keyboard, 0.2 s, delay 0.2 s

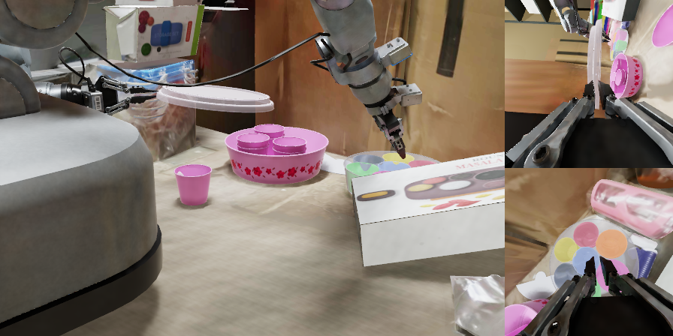R 315 351 1104, 46 85 26, 15 21 -97, 12. L -212 237 1171, 99 -4 12, 4 100 -5, 9. Camera 451, 0 33 94, 100 0 0

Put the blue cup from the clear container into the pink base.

R> d2 f5 w2 z2 L> a4 f3 w1 i1 x9
